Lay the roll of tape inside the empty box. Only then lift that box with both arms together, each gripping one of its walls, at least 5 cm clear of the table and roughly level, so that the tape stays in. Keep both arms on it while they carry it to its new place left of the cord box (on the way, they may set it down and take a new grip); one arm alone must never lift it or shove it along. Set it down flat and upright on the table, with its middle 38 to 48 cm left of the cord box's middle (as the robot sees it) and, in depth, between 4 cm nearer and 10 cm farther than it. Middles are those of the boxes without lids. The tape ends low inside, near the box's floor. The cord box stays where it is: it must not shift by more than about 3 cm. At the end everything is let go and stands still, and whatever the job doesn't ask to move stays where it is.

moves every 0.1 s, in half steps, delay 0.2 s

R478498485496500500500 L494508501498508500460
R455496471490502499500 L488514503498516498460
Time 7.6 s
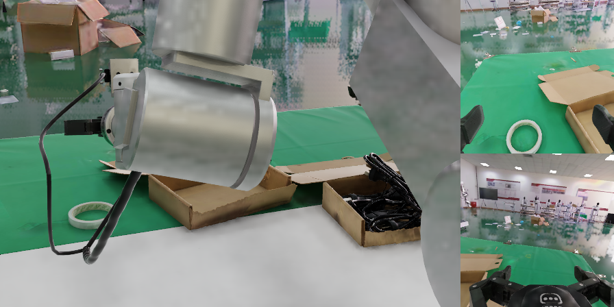C521 R572592583465526590592491539119e629550442 L446600535471531591404495472119e491551392

R427500455487496494500 L473520503496520500460
R415496452484494496500 L469522505494518497460
R422492457484496496500 L469524505494520499469
R450488476492496499500 L479514504496512500479
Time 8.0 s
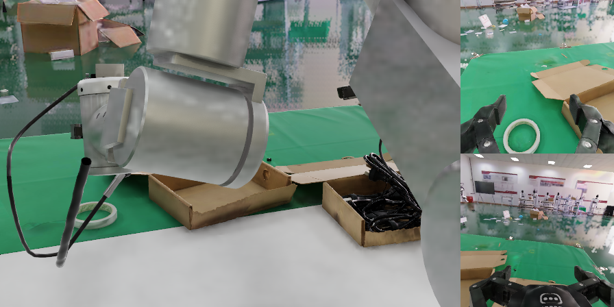C521 R563594576467535588592493537119e639546451 L444604536485534593401496485071e488551395

R452490476490494499500 L473520503492508499491
R449500468482496496500 L475530507488514499500
R428492462482494496500 L467538508484518498500
R426492461480492496500 L463544510480510498500
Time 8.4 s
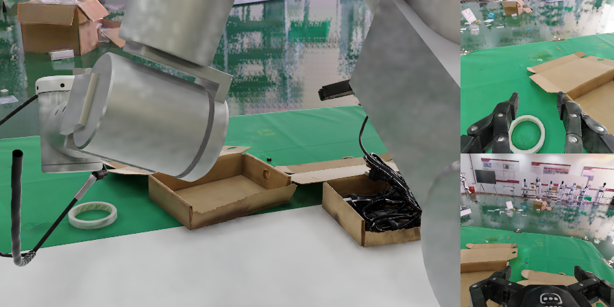C521 R553594570466545583591495540119e638546460 L440609536494540592400496495051e477549400

R428496462477490493500 L459548509476502499500
R441490473483492494500 L469540509480502500500
R441492473483490494500 L469538511478496500500
R438504465477488491500 L469544509472488497500
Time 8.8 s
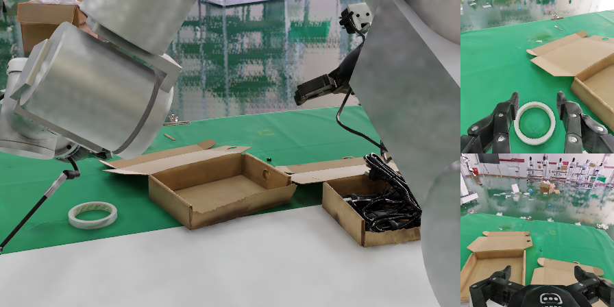C521 R540594562465559573589497545119e630548469 L433618538499552585400498500050e465544407

R452494480485492494500 L481526510482494502500
R459494487485494494500e353558411 L487516511486494502500
R468510478479496492500e336550405 L483526504484488498500
R467518470474498495500e363522448 L485518510486490500500
